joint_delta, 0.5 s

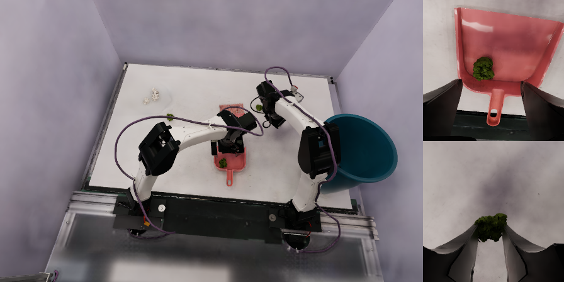R joints 21 112 87 -54 37 65, 399 -239 90, 36 -51 -78, -76 -64 7, 27. L joints -55 117 96 -62 -11 -63, 235 -21 73, 22 2 -98, 16 -99 1, 74. Camera -161 19 947, 46 3 -89, 8 -100 1

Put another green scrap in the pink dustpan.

R557457456526404341498 L596455462495501544501
